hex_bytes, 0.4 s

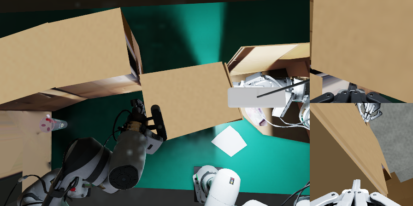R 231 768 148, -97 19 14, -9 -84 54, 0. L -128 748 73, -2 82 57, 18 56 -81, 1. Camera 1257, -10 99 10, 99 10 0

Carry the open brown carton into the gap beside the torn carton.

6EEA5F88882C76888AFFE8185E688181F806816FFE
